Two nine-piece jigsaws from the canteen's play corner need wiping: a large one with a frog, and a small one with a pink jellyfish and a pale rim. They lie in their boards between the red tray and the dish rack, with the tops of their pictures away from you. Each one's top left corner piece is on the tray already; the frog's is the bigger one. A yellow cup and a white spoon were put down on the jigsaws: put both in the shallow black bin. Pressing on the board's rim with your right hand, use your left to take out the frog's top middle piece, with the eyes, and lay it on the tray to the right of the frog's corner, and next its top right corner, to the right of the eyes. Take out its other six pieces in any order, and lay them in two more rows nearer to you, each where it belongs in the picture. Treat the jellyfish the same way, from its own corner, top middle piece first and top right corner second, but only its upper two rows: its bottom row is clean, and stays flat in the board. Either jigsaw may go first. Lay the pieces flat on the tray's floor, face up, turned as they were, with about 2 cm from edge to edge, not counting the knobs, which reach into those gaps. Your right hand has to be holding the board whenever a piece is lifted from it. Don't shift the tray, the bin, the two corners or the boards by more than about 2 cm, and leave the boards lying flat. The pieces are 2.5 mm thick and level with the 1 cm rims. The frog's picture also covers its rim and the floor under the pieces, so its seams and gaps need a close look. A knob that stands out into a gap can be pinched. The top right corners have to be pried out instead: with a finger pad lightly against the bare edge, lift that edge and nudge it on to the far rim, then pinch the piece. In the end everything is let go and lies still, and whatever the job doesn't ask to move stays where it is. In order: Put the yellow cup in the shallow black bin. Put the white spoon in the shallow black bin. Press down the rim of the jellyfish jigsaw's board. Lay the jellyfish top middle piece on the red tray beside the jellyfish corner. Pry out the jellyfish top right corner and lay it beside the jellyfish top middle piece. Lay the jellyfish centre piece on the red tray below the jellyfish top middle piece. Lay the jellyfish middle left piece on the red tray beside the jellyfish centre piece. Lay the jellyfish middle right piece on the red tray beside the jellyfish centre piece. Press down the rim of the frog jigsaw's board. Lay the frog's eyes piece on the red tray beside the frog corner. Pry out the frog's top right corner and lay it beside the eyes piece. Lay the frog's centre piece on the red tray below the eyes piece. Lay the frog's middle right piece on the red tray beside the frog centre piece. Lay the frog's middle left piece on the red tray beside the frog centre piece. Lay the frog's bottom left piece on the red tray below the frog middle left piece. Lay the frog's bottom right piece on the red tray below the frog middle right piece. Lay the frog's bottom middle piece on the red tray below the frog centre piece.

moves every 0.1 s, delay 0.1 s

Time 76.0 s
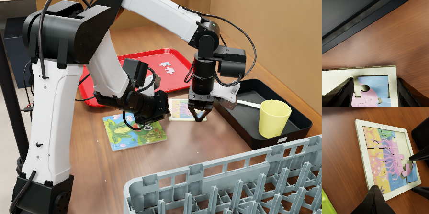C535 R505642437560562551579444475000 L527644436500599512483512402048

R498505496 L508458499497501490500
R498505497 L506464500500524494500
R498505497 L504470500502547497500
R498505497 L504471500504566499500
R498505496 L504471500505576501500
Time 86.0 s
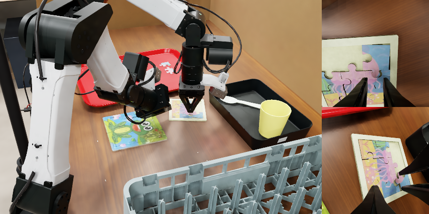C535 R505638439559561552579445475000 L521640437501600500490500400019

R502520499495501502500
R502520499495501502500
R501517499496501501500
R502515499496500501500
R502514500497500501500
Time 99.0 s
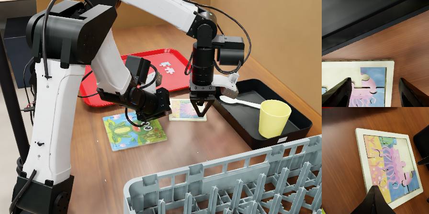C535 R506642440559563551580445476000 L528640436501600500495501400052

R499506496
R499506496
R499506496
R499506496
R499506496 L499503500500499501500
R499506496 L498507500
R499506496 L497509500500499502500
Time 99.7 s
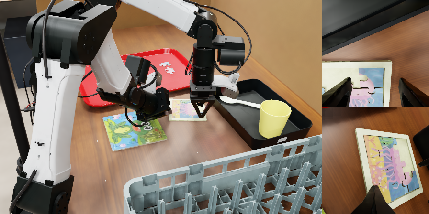C535 R506642440559563551580445476000 L528640435501600500496501400052

R499506496 L495510500
R499506496 L495509500
R499506496 L495510500500500503500
R499506496 L494512501500500504500
R499506496 L494514500500500504500
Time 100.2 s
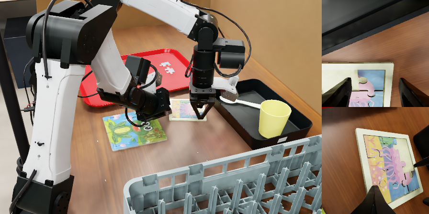C535 R506642440559563551580445476000 L527643435499600501496501400052

R499506496 L496509500
R499506496 L498504500
R499506496 L497503500
R499506496 L497503501
R499506496 L497503501
R499506496 L497503500
R499506496 L497503501
R499506496 L497503501
R499506496 L497503501
R499506496 L497503501
R499506496 L497503501
R499506496 L497502501
R499506496 L497502501
R499506496 L497502501500500501495
R499506496 L497502501500500501495
R499506496 L497502500500500501491
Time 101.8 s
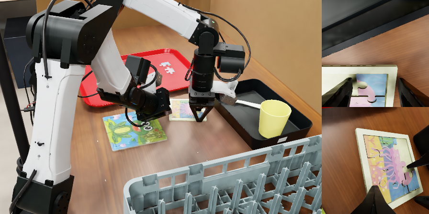C535 R506642440559563551580445476000 L527644436497600502496502400049

R499506496 L497502499499500501491
R499506496 L497502498499500501491
R499506496 L497502499499500501491
R499506496 L497502500499500502491
R499506496 L497502501499500502491
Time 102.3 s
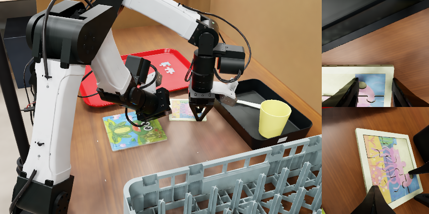C535 R506642440559563551580445476000 L527644435498600502496502400036

R499506496 L498502501499500501495
R499506496 L499502501499500501495
R499506496 L498502501499500501495
R499506496 L498502501499500501506
R499506496 L499502501
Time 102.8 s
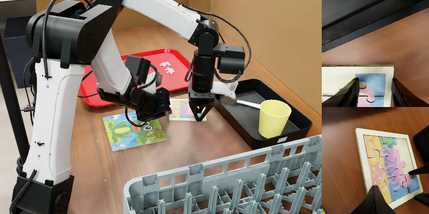C535 R506642440559563551580445476000 L527644435498600502496502400036

R499506496 L498502501
R499506496 L499502501
R499506496 L499502501
R499506496 L499502501
R499506496 L499502501
R498506495 L498502500499499501500
R498506493 L498502500499497501500
R497506491 L497502499499495501500
R496506489 L497502498499493501500
R495507486 L496502498499491501500
R494507484 L495502497499490501500
R494507483 L494502497499489501500
R494507483 L494502496499489501500
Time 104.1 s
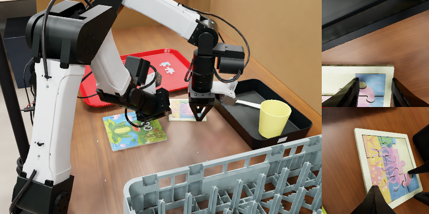C535 R505642439559563551580445476000 L527644435498600502500502400036

R495507484 L495502496499491501500
R495507486 L496502496499493501500
R495507487 L496502497500495502500
R495507487 L496502497500495502500
R496507487 L497502496499495501500
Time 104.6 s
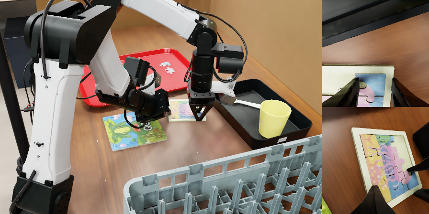C535 R505642439559563551580445476000 L527644435498600501504502400036

R496507487 L497502496499495501500
R495507487 L496502496499496501500
R495507487 L496502496499496501500
R496506487 L496502496499496502500
R496507487 L496502496500496502500
R496507487 L497502496499496501500
R496507487 L498502498499498501514
R496507487 L499502499499500501500
R495507487 L499502501502500501496
R496507487 L499502503506500501489
R496507487 L500502502508500501495
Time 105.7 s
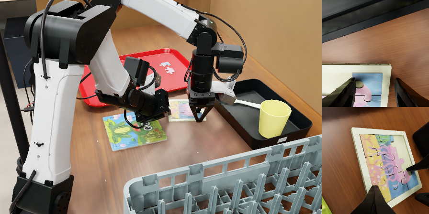C535 R505642439559563551580445476000 L526644435498600501505501400038

R495507487 L500501501510500501500
R496507487 L502500500512500500500
R496507487 L503500500513499500500
R496507487 L503499500513499499500
R495507487 L504499500514499499500
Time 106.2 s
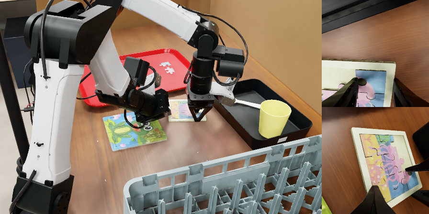C535 R505642439559563551580445476000 L525644435496599510505510401038

R495507487 L504499500514500499500
R496507487 L504499500514500499500
R496507487 L504499500512500499500
R496507487 L504500500510500499500
R496507487 L504500500507500499500
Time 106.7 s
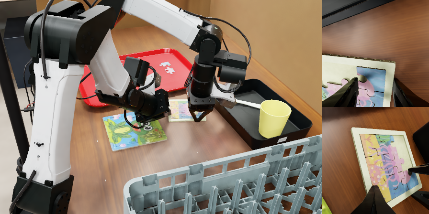C535 R505642439559563551580445476000 L525644435495598521505521402038

R495507487 L504501500506500498500
R496507487 L504501500505500498500
R496507487 L504501500505500499500
R495507487 L504501500504500499500
R496507487 L504501500503500499500
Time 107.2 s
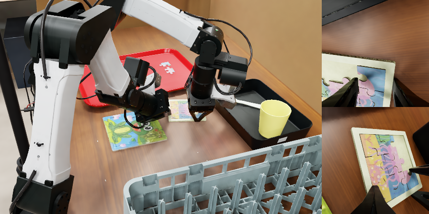C535 R505642439559563551580445476000 L525644435495597524504524403038

R496507487 L504502500
R496507487 L504501500
R495507487 L506493499502500496500
R495507488 L508485499501500494500
R496507487 L509479499496500493500
R496507487 L510472500491501491500
R496507487 L510471499486502491514
R495507487 L511469500483502491514
R496507487 L511472499482503492506
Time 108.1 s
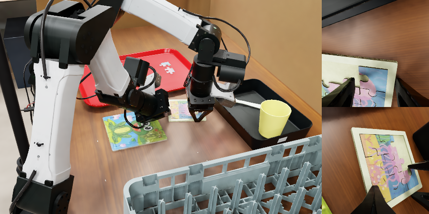C535 R505642439559563551580445476000 L525643436496599517506517402051

R496507487 L510475496482504492500
R496507487 L510475494486504493500
R496507487 L509476494491503493500
R496507487 L508479494494503494500
R496507487 L508482494495503494500
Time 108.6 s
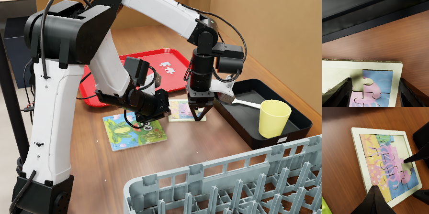C535 R505642439559563551580445476000 L525644437496600504505505400051

R495507487 L507484495496502495500
R495507487 L507484495496502495500
R496507487 L507484495496502495500
R496507487 L507484495496502495500
R495507488 L507484495496502495500
R495507487 L507484495496502495500
R496507487 L507484495496501495500
R496506488 L507484495497501495500
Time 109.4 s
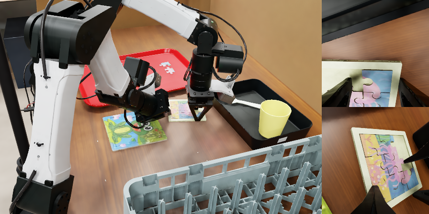C535 R505642439559563551580445476000 L526644436496600502504503400051

R496507487 L506485496498501495500
R496507487 L505487499499501496500
R496507487 L504490500
R496507487 L502495501
R496507487 L502499501
